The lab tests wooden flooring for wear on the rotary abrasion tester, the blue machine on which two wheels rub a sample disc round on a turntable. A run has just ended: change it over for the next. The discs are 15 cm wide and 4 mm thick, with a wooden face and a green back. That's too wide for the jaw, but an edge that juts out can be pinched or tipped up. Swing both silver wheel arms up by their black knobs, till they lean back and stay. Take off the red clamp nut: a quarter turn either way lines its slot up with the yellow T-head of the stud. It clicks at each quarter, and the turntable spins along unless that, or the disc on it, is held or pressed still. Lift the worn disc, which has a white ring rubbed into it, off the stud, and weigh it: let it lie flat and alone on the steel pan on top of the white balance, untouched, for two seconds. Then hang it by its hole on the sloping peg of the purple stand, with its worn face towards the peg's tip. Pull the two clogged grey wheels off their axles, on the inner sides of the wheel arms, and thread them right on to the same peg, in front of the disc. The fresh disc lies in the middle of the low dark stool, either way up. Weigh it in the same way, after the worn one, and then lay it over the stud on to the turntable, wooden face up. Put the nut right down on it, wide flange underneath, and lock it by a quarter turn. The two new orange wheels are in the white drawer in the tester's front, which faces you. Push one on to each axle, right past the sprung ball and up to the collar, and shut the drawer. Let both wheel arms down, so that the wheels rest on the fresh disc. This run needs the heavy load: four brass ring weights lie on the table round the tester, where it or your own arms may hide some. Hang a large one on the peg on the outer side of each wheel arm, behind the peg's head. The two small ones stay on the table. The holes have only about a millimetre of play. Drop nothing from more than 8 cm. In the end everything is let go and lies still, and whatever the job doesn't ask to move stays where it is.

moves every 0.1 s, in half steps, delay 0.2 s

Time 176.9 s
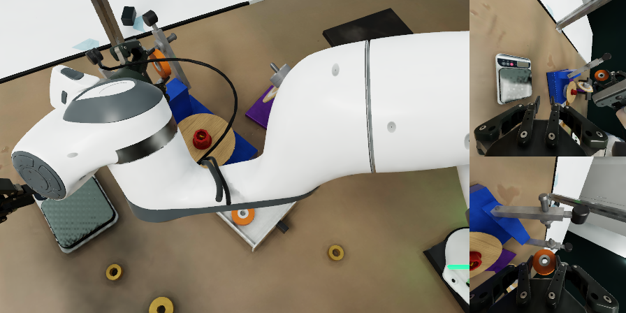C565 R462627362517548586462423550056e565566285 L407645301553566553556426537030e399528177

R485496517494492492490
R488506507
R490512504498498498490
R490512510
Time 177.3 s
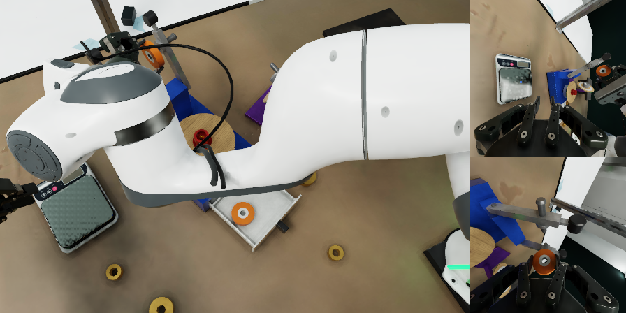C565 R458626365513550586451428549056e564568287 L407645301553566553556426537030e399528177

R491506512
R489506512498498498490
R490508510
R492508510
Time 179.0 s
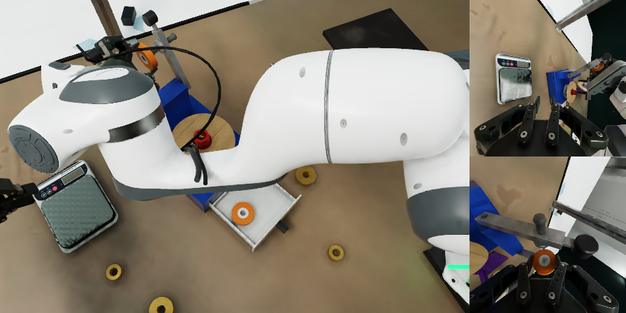C565 R453633371513550585449429549056e559579290 L407645301553566553556426537030e399528177

R492512510
R502506510
R508500510
R511498513
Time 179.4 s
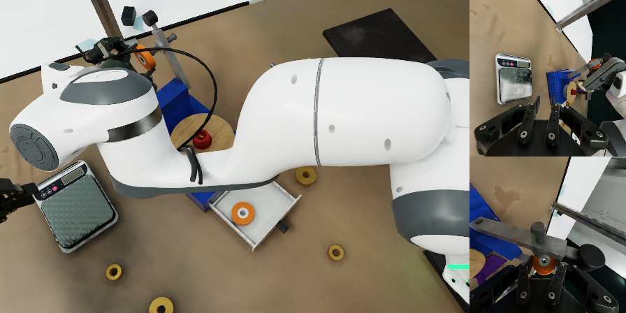C565 R451635372513550586449429549056e558583291 L407645301553566553556426537030e399528177

R511500515
R513502513
R511500515
R515498517
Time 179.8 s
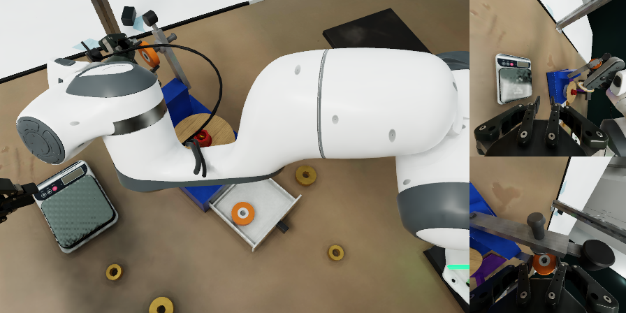C565 R453635374513551585449430550056e559580291 L407645301553566553556426537030e399528177

R511500515
R506500508
R508498510
R509498512
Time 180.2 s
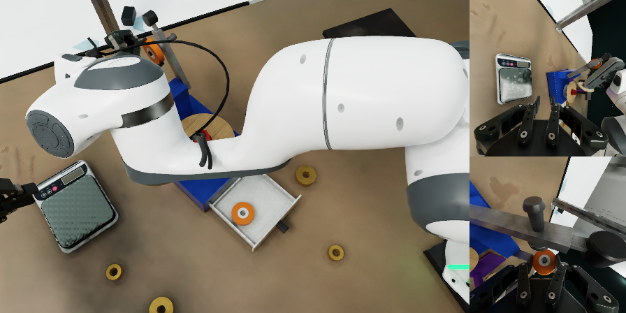C565 R455635377513551585449430550056e561577292 L407645301553566553556426537030e399528177

R507500512
R504500506
R504500504
R504500504
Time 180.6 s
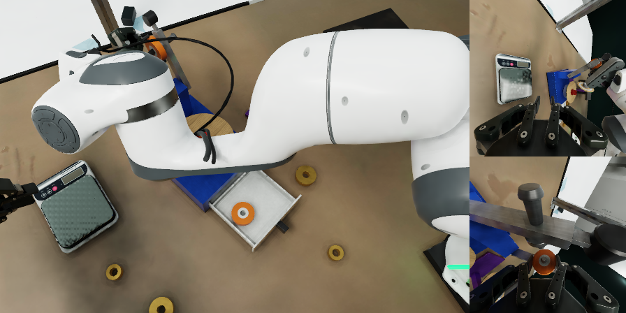C565 R456635378513551585449430550056e561576293 L407645301553566553556426537030e399528177

R504500504
R504500504
R504500504
R504500504
R504500504
R504500504500500498514
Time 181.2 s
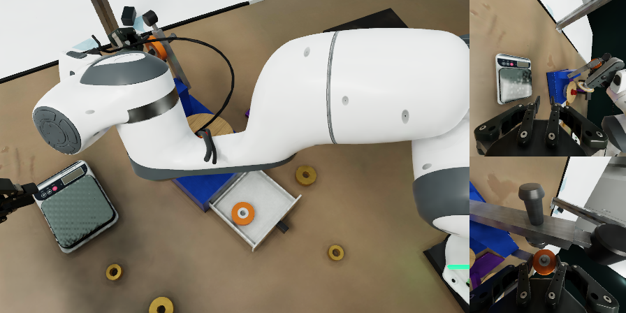C565 R456635378513550585449429549056e562575293 L407645301553566553556426537030e399528177

R504500504500500498513
R502500504500500500513
R500500500500498500507
R496500494
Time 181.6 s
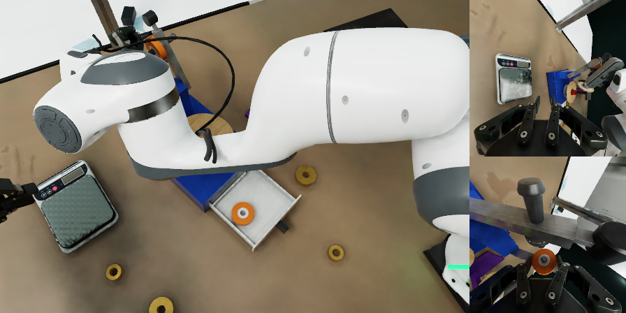C565 R457635379513550585449430549065e562575293 L407645301553566553556426537030e399528177

hold
hold
hold
hold
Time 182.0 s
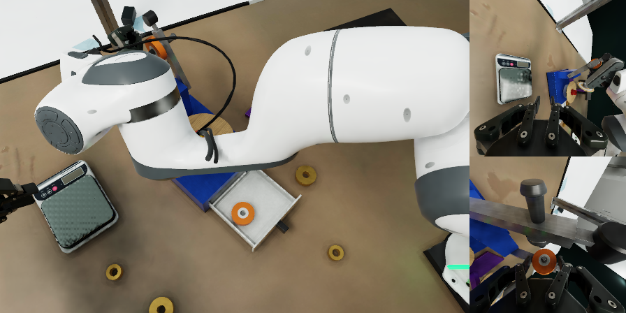C565 R457635378513550586448430549068e562574292 L407645301553566553556426537030e399528177

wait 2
R511476476
R522450453
R541432442
R550436450
R544470466484498503500
R534490468470496505500
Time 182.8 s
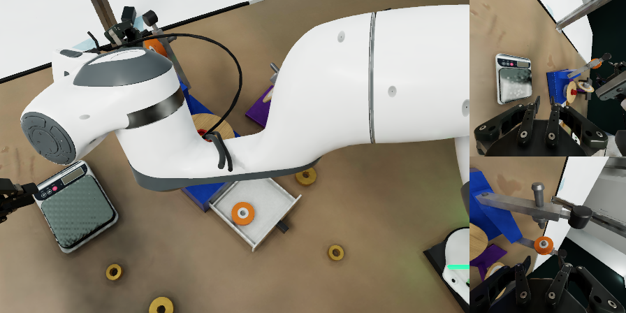C565 R461624369513550586448430549068e567564289 L407645301553566553556426537030e399528177

R527496471462494506500
R527498471464494506500
R526504465464494504500
R528504463462494504500
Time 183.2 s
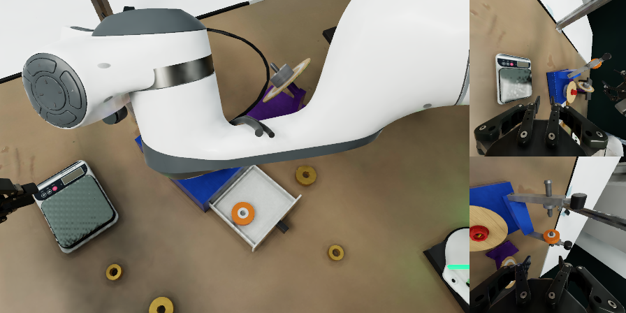C565 R468621363508567574449439561068e577552289 L407645301553566553556426537030e399528177

R528510463462494506500
R532516461464494506500
R536534454464492506500
R538540450464490508500
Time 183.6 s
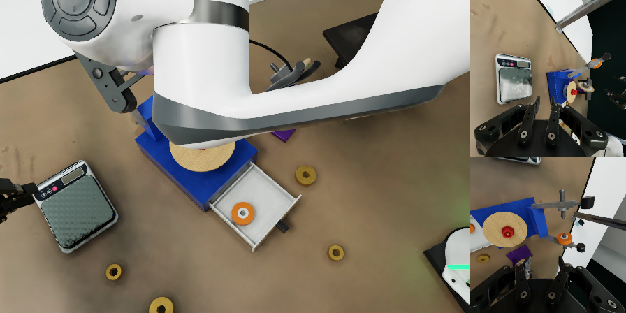C565 R473622355503585553448456573068e586544292 L407645301553566553556426537030e399528177

R527526471478494505500
R525526471482496505500
R524536455478494505500
R532536461478494507500
